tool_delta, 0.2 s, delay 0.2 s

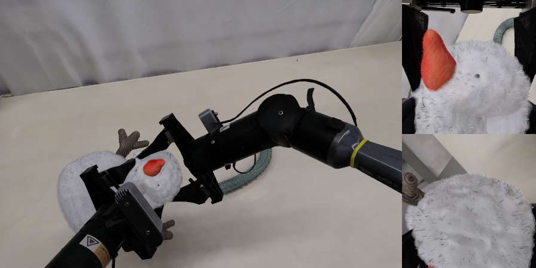R -71 477 224, -83 54 -12, 51 65 -56, 83. L -95 477 204, 33 45 83, 49 67 -56, 79. Camera 746, 0 84 54, 100 0 0

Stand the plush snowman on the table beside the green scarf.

R502501499500501499459 L501501500501500498521
